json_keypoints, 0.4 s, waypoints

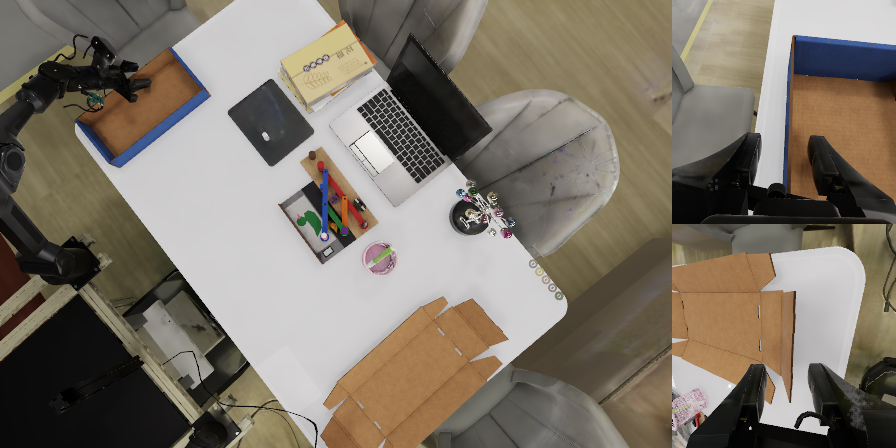R 218 -503 111, 51 -8 -86, -86 -5 -51, 35. L 441 576 35, 67 -3 -74, 0 -100 4, 40. Camera 533 -142 1063, 6 7 -100, 77 -64 0
{"right": {"points": [156.4, -493.4, 214.0, 241.3, -502.1, 125.4, 194.0, -504.7, 97.4]}, "left": {"points": [360.7, 578.6, 124.4, 441.2, 545.9, 36.5, 441.1, 605.3, 34.4]}}

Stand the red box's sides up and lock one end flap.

{"right": {"points": [156.8, -496.1, 209.8, 242.7, -504.0, 121.9, 195.5, -504.8, 93.2]}, "left": {"points": [338.3, 585.6, 156.0, 417.0, 557.3, 64.8, 417.6, 617.4, 66.5]}}
